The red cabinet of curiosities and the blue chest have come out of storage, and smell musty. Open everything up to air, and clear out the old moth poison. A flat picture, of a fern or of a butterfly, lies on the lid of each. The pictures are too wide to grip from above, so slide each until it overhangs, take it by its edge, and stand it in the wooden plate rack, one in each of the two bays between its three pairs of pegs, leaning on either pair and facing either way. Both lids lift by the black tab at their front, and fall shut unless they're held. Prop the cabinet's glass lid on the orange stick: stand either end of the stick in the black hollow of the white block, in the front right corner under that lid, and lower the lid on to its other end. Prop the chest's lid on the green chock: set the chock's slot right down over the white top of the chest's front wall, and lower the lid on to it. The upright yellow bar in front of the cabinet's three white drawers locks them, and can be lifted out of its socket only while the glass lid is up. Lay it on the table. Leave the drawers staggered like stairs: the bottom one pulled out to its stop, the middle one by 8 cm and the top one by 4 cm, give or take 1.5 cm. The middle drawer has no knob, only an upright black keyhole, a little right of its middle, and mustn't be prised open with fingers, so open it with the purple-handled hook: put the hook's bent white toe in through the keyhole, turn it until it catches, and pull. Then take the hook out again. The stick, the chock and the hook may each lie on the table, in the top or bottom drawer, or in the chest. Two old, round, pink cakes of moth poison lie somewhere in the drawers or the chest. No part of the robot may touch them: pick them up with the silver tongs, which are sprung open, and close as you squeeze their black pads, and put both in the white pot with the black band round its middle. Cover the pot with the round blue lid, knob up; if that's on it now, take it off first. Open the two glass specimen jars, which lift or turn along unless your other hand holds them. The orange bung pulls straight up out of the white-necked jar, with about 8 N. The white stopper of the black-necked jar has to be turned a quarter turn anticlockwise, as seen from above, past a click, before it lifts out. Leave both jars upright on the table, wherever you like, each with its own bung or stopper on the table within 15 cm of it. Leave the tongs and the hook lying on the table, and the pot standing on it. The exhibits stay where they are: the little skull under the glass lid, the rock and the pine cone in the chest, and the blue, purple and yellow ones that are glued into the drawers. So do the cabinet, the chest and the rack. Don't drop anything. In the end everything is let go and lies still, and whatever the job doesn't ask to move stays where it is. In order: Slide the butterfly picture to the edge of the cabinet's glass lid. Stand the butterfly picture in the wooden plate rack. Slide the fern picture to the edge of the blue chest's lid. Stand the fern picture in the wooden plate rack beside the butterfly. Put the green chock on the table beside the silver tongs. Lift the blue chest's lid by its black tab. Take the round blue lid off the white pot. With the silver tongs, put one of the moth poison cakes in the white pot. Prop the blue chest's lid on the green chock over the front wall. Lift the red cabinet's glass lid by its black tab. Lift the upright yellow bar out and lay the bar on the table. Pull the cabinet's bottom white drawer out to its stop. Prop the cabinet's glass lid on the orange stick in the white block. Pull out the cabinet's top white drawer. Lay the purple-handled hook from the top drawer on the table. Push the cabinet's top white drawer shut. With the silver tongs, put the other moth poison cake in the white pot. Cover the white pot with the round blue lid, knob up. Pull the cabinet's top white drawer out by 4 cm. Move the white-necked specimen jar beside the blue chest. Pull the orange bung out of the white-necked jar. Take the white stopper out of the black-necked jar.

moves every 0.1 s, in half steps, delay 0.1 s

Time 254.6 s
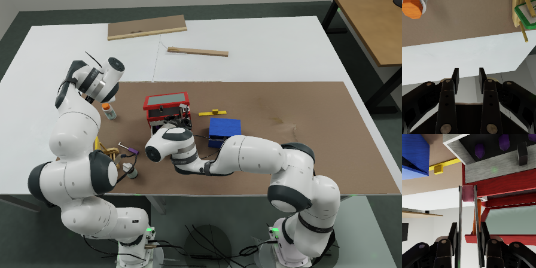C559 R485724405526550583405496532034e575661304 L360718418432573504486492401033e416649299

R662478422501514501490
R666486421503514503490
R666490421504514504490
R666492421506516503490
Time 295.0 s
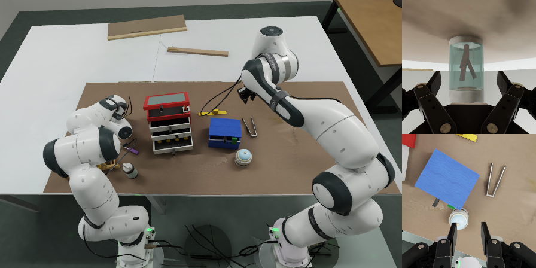C559 R556698408498600503591501542035e607649297 L362773447446547570421499439084e409661326

L494520524499500499500
L495518520
L497516516
L497516516500500500460
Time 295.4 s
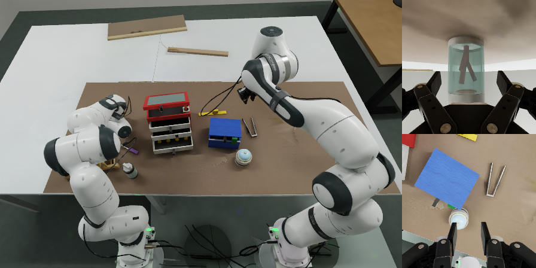C559 R556698408498600503591501542035e607649297 L361774448446547570421499439084e409662327

L497516516500500500460
L498516517500500500460
L498516517500500500460
L497516516500500500460
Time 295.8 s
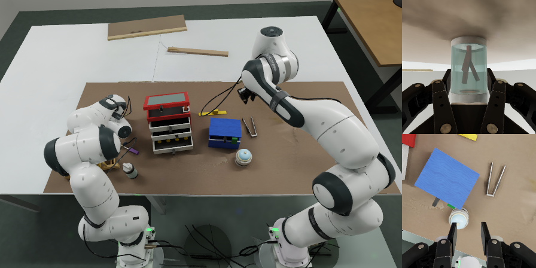C559 R556698407498600503591501542035e607649297 L361774448446547570421499439054e409662327

L497516516500500500460
L498516514499500499460
L500516508
L502516504
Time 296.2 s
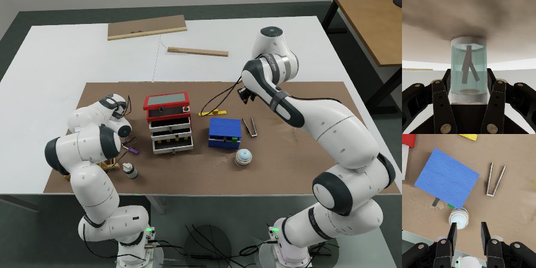C559 R556698407498600503591501542035e607649297 L361774449446546570421500439054e409662328

L501516501
L501516501
L504496496
L507476490496500499490
L523452469496502496490
L536428449495504493490
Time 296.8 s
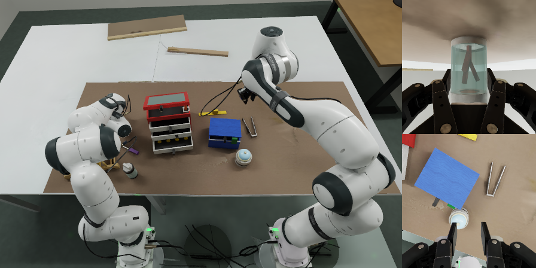C559 R556698407498600503591501542035e607649297 L361773450446547570421500439054e409662327

L558406423497506492490
L571384400500508492490
L585376385501512490490
L592374378502514489490
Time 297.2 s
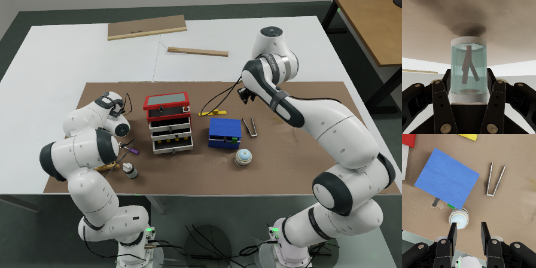C559 R556698407498600503591501542035e607649297 L370766442454553571418505443054e410656317

L596380373504514490490
L598388373502516491490
L603398374504518493490
L604406376505520494490
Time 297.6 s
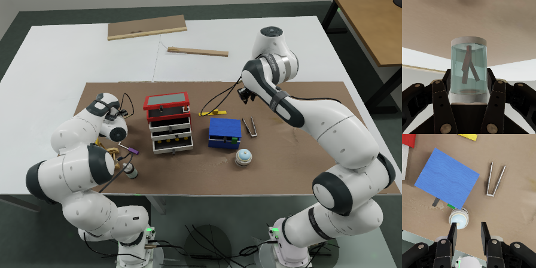C559 R556698407498600503591501542035e607649297 L384754428465558574414512450054e414650298

L606414380507522495490
L607420381508524497490
L608428387508526500490
L608432390510528501490
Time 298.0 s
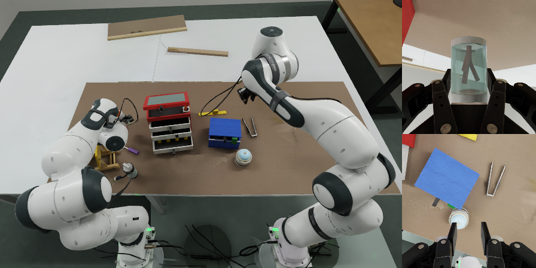C559 R556698407498600503591501542035e607649297 L399747413478561577410518460054e416648279

L607440394512530505490
L605444398512532508490
L607452403513536512490
L607458408513538515490
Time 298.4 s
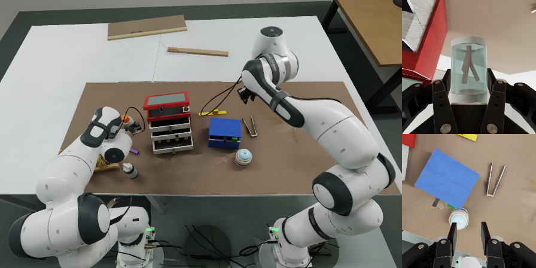C559 R556698408498600503591501542035e607649297 L415743401491561579405519475054e418650264

L612464418515542519490
L614470428515546522490
L618478445518546527490
L620482457520546529490
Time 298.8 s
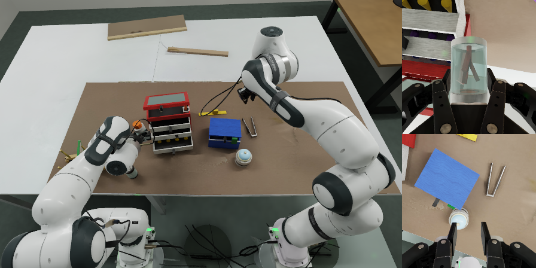C559 R556698408498600503591501542035e607649297 L432742391505559581401512497054e415653254

L622490470521544527490
L622494478523542526490
L626500479524538521490
L628504481524536519490
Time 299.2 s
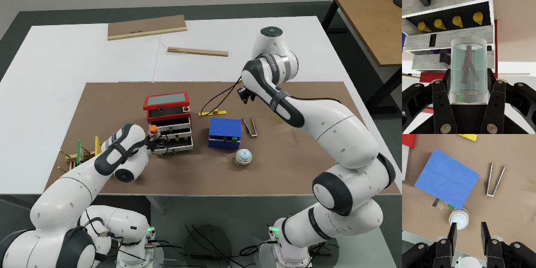C559 R556698408498600503591501542035e607649297 L450744387517556581402502519054e410653253

L629508477522532514490
L630510475522532512490e484492529
L630512472520528507490
L630512469520526502490
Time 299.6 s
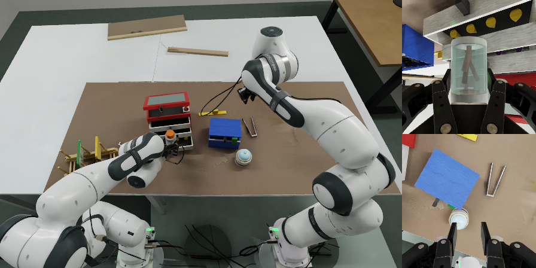C559 R556698408498600503591501542035e607649297 L472749382528552580407494537054e407652259

L630514467517522499490
L626516465515522498490
L624518464514518496490
L623518466511516494490
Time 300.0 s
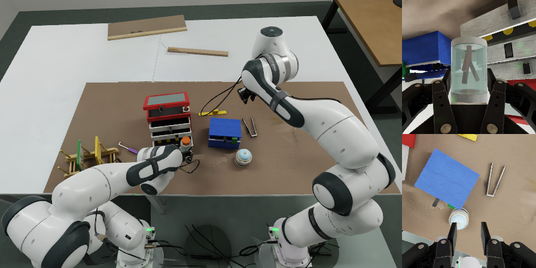C559 R556698408498600503591501542035e607649297 L488754376536550579411492546054e409650266

L612516469510512492490
L601514472510510492490
L587512479508506491490
L577510481507504493490
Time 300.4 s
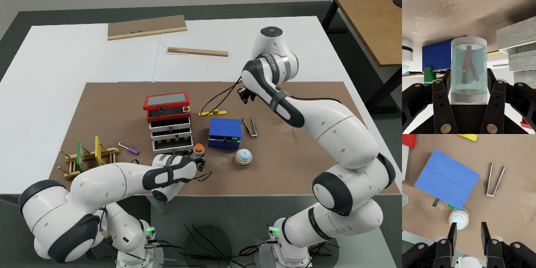C559 R556698408498600503591501542035e607649297 L502759370543549576415494552054e415648274

L578518482504502493490
L586526483501500490490
L581526479501500490490
L574526475501500490490
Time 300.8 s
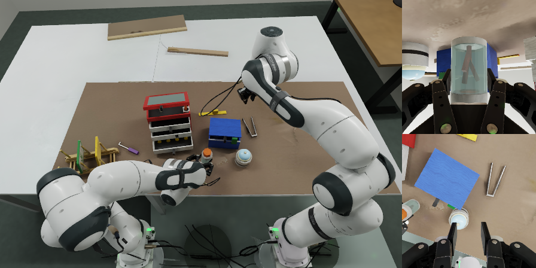C559 R556698408498600503591501542035e607649297 L513766367546549574416498554054e422648280

L550510483504500493490
L531494493505498494490
L516480503507498495490
L507470507510496495490
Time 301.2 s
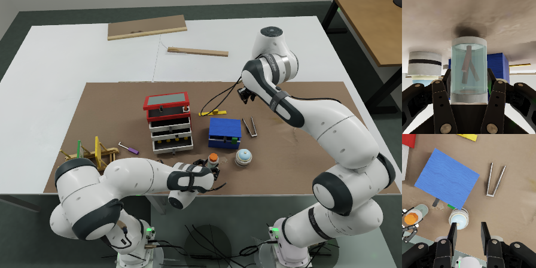C559 R556698408498600503591501542035e607649297 L518771364547551572416500554054e428648285

L506468505510496495490
L504468504510498495490
L501472501510500498490
L500476500507500498490
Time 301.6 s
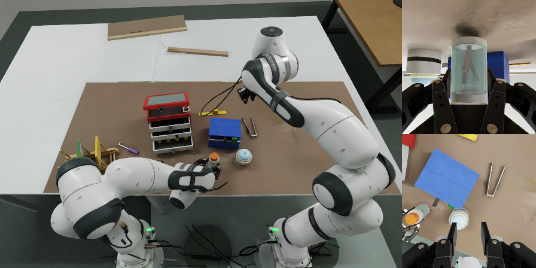C559 R556698408498600503591501542035e607649297 L520769365547549574415500553054e428648285

L496482499
L494488497
L491496498
L490500496
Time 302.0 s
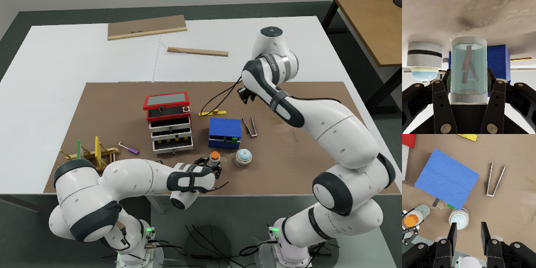C559 R556698408498600503591501542035e607649297 L520766365547547575415500553054e427648284

L493504496
L496504499
hold
hold
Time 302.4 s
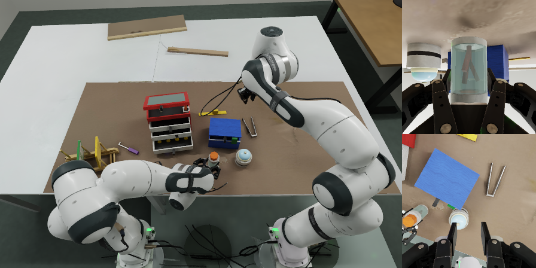C559 R556698408498600503591501542035e607649297 L519767364547547575415499553054e426648284

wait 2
L506516503
L509530502
R491518483500510500528 L507536501501500499490
R480536468501518501528 L507542501
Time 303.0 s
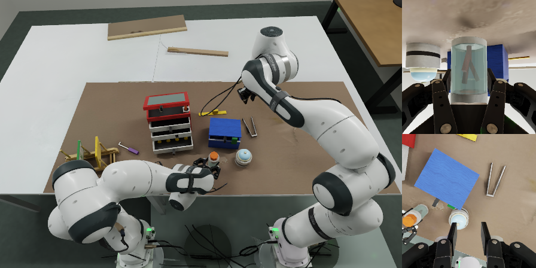C559 R556698408498600503591501541037e607649296 L519768365546546576415498553054e427648284

R465560444501532501527 L507540501
R456576423500540500513 L508536500
R449584408500546500500 L507528498
R444588404499550501500 L506522497494502497490
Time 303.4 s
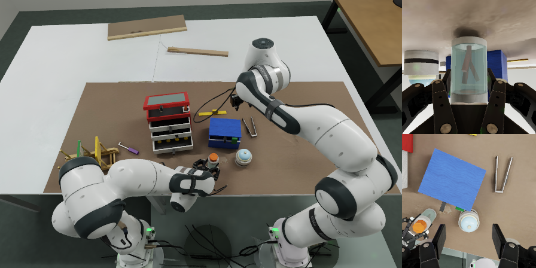C559 R548709400498600503597501524064e608649293 L518771365545546577415497552054e429648286

R443592402500554503500 L506516497494502497514
R441594404500556503500 L507514498496502496514
R439596404497556503500 L507512498496502496514
R436596404497556503500 L507512498496502496510
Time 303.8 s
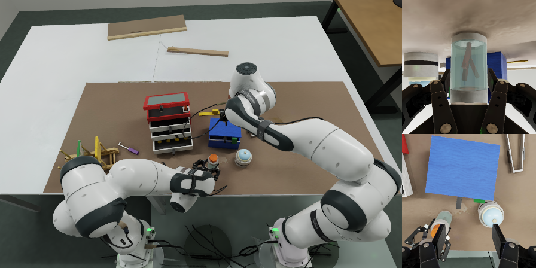C559 R538723387500600504600500497064e608648287 L518772365545546576415497552068e430648287

R433596407496556504500 L508514497496502496500
R430596407496558504500 L506514497
R433592413495554506500 L509520502
R436590418495550506500 L510524507
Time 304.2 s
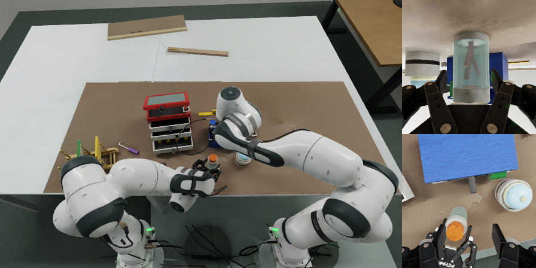C559 R527739375501600504595500470064e606648285 L519773364547546576415499553068e431648288

R450582439493538505500 L512522511
R462578455493528505500 L515518513
R475570472493518505500 L511512512
R482566481493512505500 L508506510
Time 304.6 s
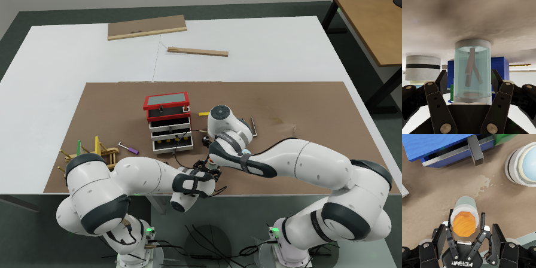C559 R521751367501600504590501456064e604648286 L520775365547546575415500553068e432649289

R487558485493508505500 L503504508
R489554485492506503500 L502500507
R489536488493504502500 L502500507
R491520489494504503500 L502500507
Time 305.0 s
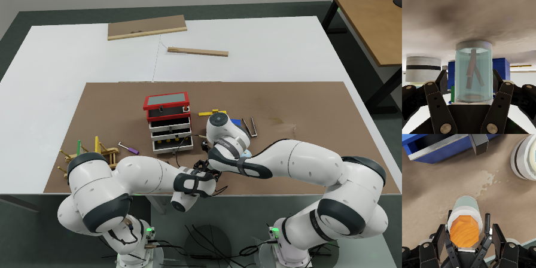C559 R520759365501600502589500455064e603649288 L520775365547546575415500553068e433649290

R491508492494504503500 L502500507
R493502493494504503500 L499502507
R493500493494504503500 L499502507
R493500493494504503500 L500502506
R493500493496504502500 L499502504
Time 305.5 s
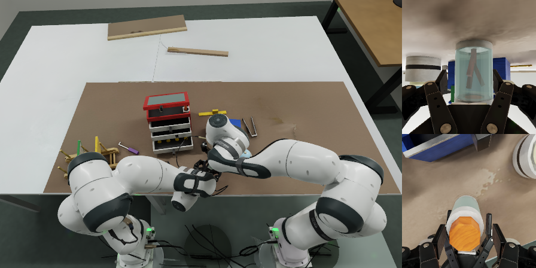C559 R520760365501600502589500454064e602649289 L520775365547546575415500553068e433649290

R494500495 L497502503
R496500496
hold
hold
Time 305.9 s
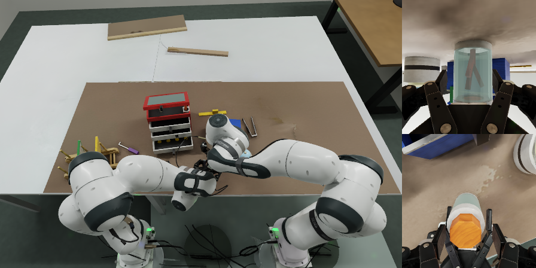C559 R519760364500600501588500453064e602649289 L520776366547547575415500553068e434649291

hold
hold
R500498503500500500460 L499500499499502501460
R501498501500500500460 L499500499499502501460
R501500501500500500460 L499500499499500501460
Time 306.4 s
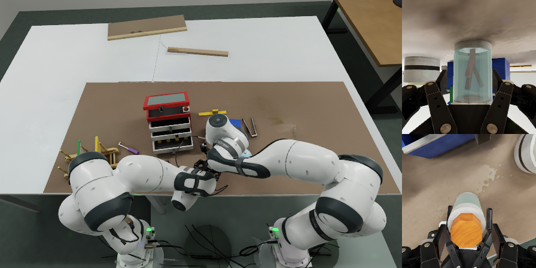C559 R519760364500600501588501453042e602649289 L520775366547546575415499553055e434649291

R503500500500500500460 L500500497499500501460
R503500500499500499461 L500500497499500501460
R503500500500500500461 L500500497499500501460
R503500500500500500461
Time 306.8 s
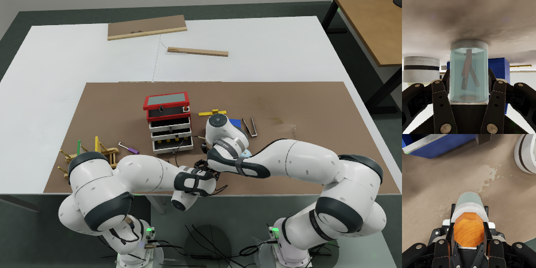C559 R519760364500600501588501453038e602649289 L520775366547546575415500553055e434649291

hold
hold
hold
hold
hold
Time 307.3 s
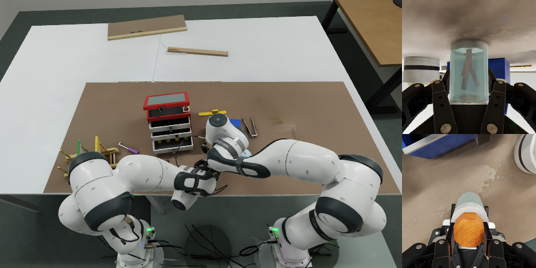C559 R519760365500600501588501453038e602649289 L520775366547547575415500553055e434649291

hold
R503488497
R504474496499500499490
R504464496
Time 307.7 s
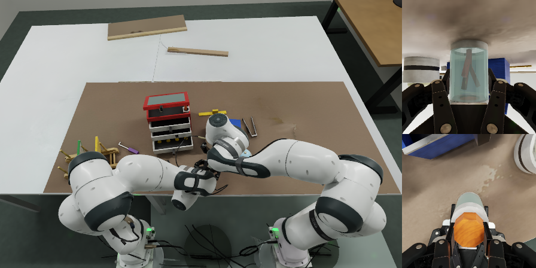C559 R519760364500600500588500453038e602649290 L520775366547547575415499553055e433649291

R503452497
R500442500 L496502499
R497432500 L494504500
R497422500 L493510499
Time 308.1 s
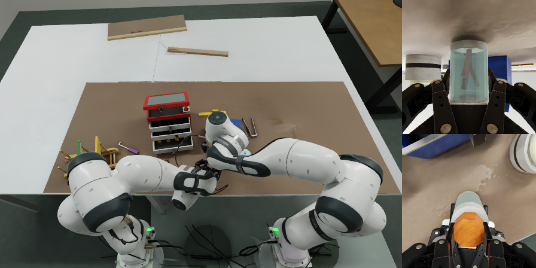C559 R520758364502600498588498452038e602649289 L521774366547546575416499554055e433649290

R496414499 L491516498
R494402500504498504490 L490522496
R492392500506498505490 L488528495
R496410499506496505490 L491522498
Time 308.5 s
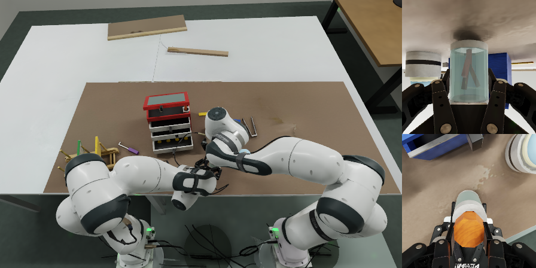C559 R519749365501600498588498452038e603649288 L520775365547548575415499553055e432649289

R501448496504496504490 L502502507
R504478496 L502498507
R504494498 L502498507
R504498498 L502498507
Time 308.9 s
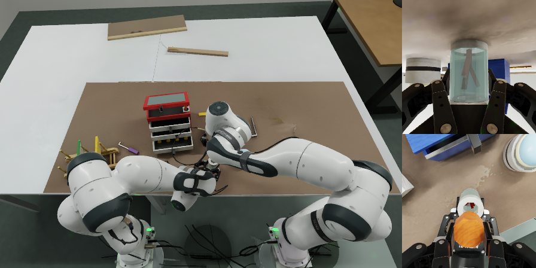C559 R519743365500600500588500452038e605648285 L520776365546548574415499553055e433649290

R504498498 L502498507
R504498498 L502498507
R504498498 L502498507
R504498498 L502498507
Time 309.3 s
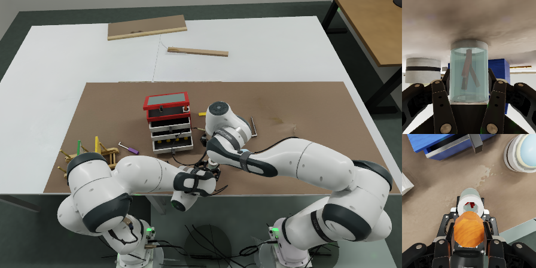C559 R519743364500600500588500453038e605648285 L520776365546548575415499553055e433649290

R506498500 L503498506
R506498500 L504498504
R506498500 L503498503
hold
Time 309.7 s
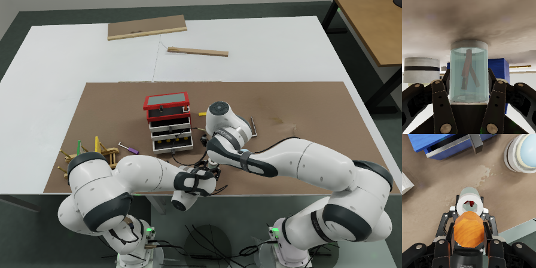C559 R519743364500600500589500454038e605648284 L520776366546547575415499553055e433649290

hold
hold
hold
hold
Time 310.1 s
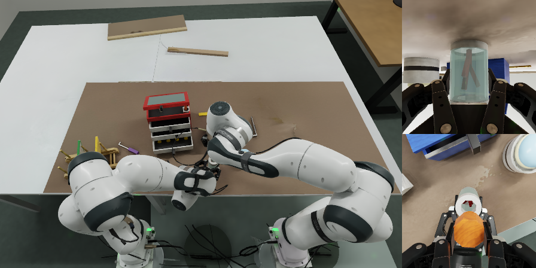C559 R520742364500600500588500453038e606648284 L520776366546547575415499553055e433649291

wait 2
R497502524501496499490
R497502548504492498490
R498506571507492498490 L501498499501500499529
R496510588510492498490 L501498499501500499529
R492520595511496499490 L501500499501500499529
